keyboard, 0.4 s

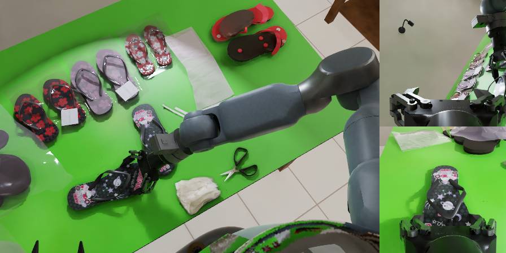R -184 945 214, -70 66 -27, -36 -1 93, 84. L -278 758 43, -5 0 100, 60 80 3, 103. Camera 958, 0 93 38, 100 0 0

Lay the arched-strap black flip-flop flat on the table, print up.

R> x35 L> d1 r1
